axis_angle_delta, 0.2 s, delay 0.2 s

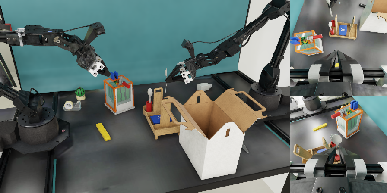R 99 -53 162, 18 87 -46, 96 -25 -12, 5. L 22 204 252, 11 -70 -71, -99 -15 0, 0. Camera -811 277 627, 84 -21 -49, -24 -97 0

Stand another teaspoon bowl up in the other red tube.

right position: -1.1 0.7 -0.9; rotation: 0.04 -0.78 0.63 8.0; gripper: 0.0
left position: 0.0 0.0 0.0; rotation: 0.02 0.97 -0.23 0.1
